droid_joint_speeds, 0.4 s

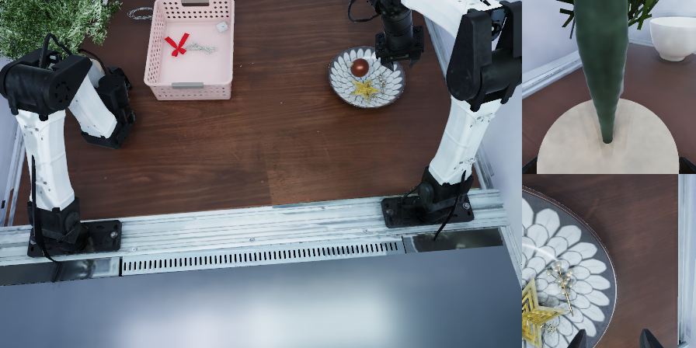R joints 12 111 89 -75 21 25, 341 -387 100, -3 -36 -93, -20 -91 36, 36. L joints -18 129 37 75 -51 -13, 428 395 24, 82 54 -18, 55 -83 -1, 94. Camera -231 -8 843, 39 -2 -92, -8 -100 -1

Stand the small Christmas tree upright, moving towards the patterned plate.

[-0.02, -0.03, 0.01, -0.03, 0.00, -0.03, 0.62, 0.00, -0.01, 0.00, 0.02, 0.01, 0.01, 0.00]
